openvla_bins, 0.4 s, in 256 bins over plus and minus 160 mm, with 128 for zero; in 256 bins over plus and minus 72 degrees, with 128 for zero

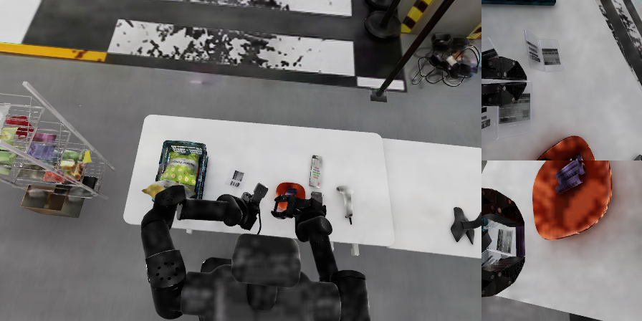R 164 217 1410, -55 11 83, -30 90 -32, 48. L 32 169 1419, 1 -22 97, 88 47 10, 2. Camera 1457, 1 -37 -93

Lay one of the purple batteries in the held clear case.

106 123 130 126 127 138 116 128 128 128 128 128 128 0
